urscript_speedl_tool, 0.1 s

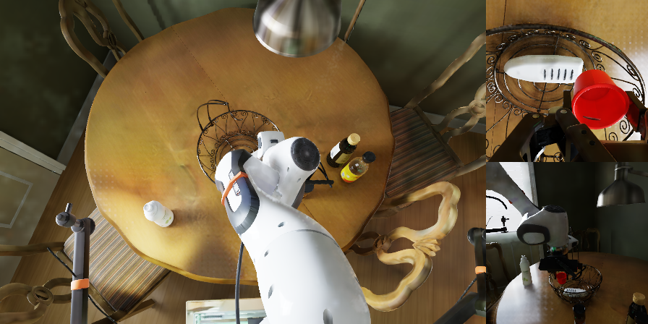R 25 843 259, -27 95 17, -62 -4 -78, 53. Camera 1004, 0 94 33, 100 0 0

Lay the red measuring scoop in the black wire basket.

speedl(in_tool([-0.060, 0.026, 0.169, 0.30, 0.06, 0.74]), a=5)
rq_move(214)
